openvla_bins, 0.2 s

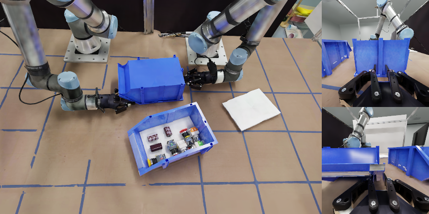R -141 -34 886, 98 -6 19, 14 87 -47, 33. L 122 -145 963, -99 12 -6, -14 -87 47, 32. Camera 807, 6 -49 -87

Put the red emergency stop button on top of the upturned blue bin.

103 127 119 123 96 146 93 146 130 103 126 132 135 92
